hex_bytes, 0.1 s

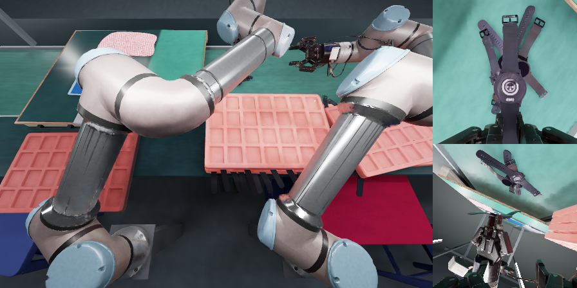R 322 455 616, -100 9 4, 0 40 -91, 62. L 143 514 683, 10 96 25, -53 -17 83, 18. Camera 649, 0 91 40, 100 0 0

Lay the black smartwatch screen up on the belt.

8008008008008008004BF7E67D87DB81378483CFF2
